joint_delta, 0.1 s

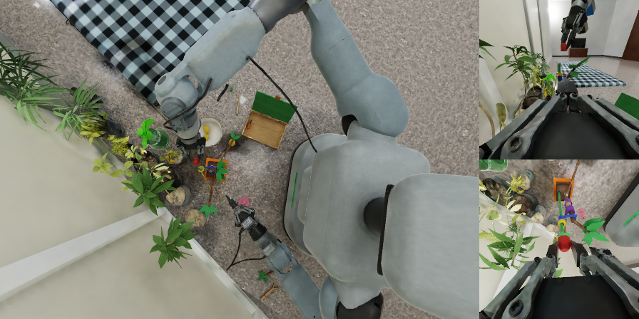R joints 42 43 -80 97 -131 28 57, 452 -64 467, -6 50 -87, -99 -12 0, 25. L joints 99 -42 -6 -121 -19 -23 -3, 328 54 403, 76 -65 0, -65 -76 0, 0. Camera 286 -44 1251, 2 -6 -100, -99 -15 -1

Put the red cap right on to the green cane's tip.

R503525479485510478492493
